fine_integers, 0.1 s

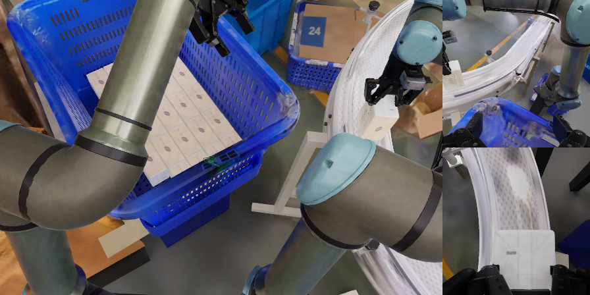R 554 -413 237, -24 2 -97, 5 100 0, 52. L 502 -10 512, -46 -61 -65, -86 50 14, 87. Camera 13 4 987, 48 2 -88, 4 -100 0
55433,-41252,23723,-707,-28943,-142,5176,50243,-1007,51225,12123,-19608,3822,8702

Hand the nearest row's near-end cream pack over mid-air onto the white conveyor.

55457,-41245,22536,-709,-28925,-152,3485,50236,-1012,51233,12130,-19600,3814,8760
